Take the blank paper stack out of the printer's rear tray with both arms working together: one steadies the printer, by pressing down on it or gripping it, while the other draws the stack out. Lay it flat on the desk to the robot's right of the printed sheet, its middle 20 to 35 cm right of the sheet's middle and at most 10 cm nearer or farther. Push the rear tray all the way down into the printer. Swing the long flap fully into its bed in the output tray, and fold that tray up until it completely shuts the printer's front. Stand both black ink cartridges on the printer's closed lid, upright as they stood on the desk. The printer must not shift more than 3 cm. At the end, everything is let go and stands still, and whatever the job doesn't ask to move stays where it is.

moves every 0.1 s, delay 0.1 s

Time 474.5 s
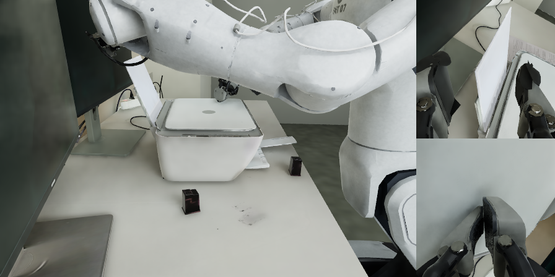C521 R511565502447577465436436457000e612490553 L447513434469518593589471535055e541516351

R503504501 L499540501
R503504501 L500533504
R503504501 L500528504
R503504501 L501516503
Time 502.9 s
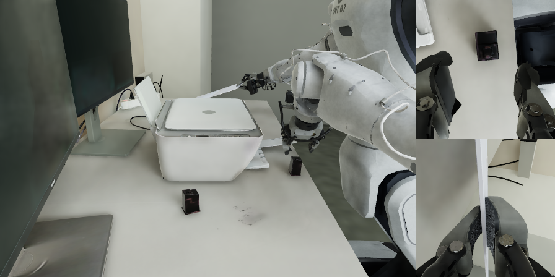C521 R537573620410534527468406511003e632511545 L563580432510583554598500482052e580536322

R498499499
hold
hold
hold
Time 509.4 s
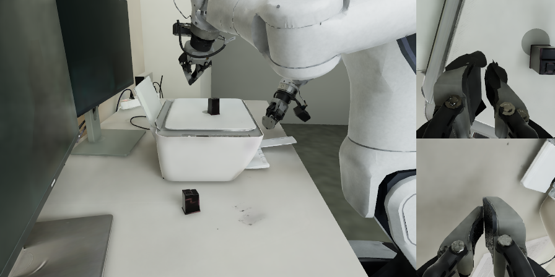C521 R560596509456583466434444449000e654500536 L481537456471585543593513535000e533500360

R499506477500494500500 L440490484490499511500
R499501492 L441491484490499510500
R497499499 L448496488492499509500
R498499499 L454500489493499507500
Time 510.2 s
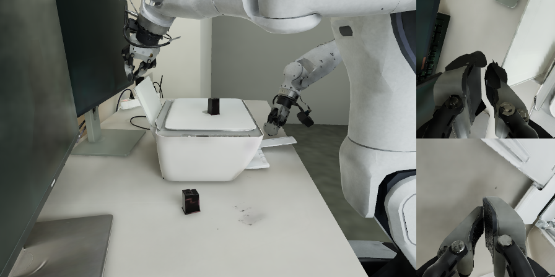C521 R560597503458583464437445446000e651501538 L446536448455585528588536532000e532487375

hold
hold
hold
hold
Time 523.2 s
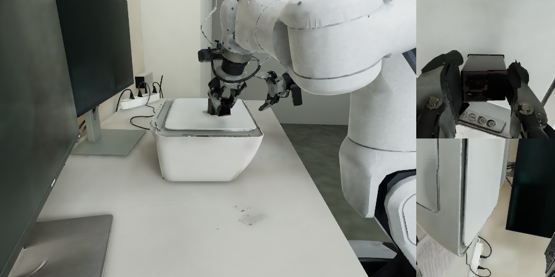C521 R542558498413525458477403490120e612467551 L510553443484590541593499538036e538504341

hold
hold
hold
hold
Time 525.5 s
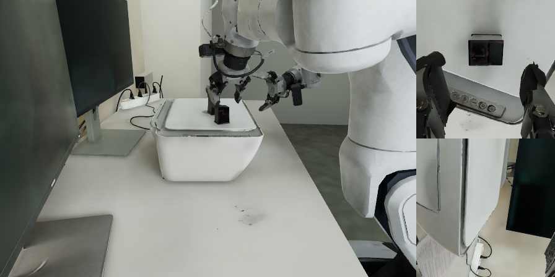C521 R542558498413525457477403490120e612467551 L511548438484590540592499539066e537497335

L505469464501500501535
L504476465500500501538
L504481469500501501521e515480470
L502489483500500501510e509484482
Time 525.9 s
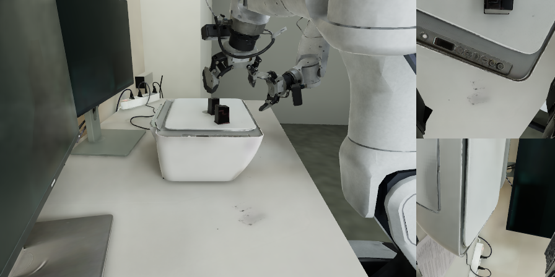C521 R542558498413525457477403490120e612467551 L514537423485590541592498538118e542491323

L499496493
L502500500
hold
hold
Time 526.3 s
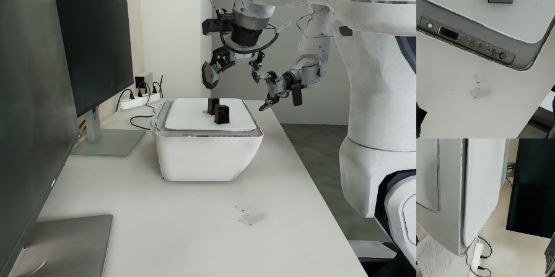C521 R542558498413525457477403490120e612467551 L513536421484590540592499539119e544488320

hold
hold
hold
hold
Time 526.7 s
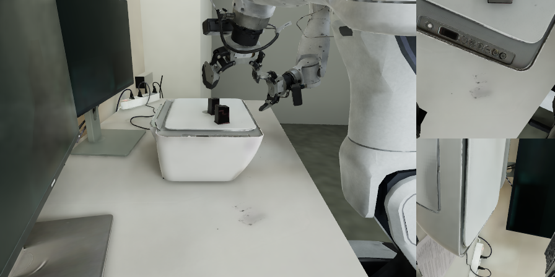C521 R542558498413525457477403490120e612467551 L513536421483590540592500539119e544488320

hold
hold
hold
hold
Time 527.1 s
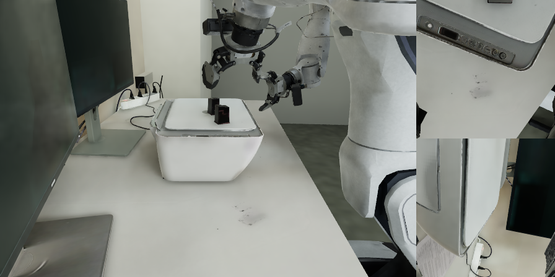C521 R542558498413525457477403490120e612467551 L513536421483590540592500539119e544488320

hold
hold
hold
hold
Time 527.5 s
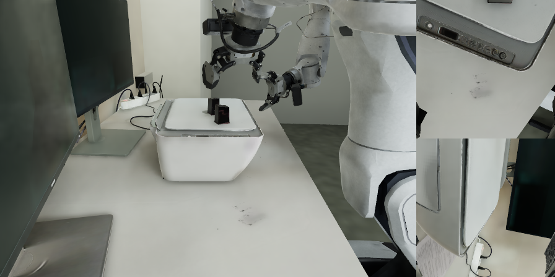C521 R542558498413525457477403490120e612467551 L513536421483590540592500539119e544488320

done
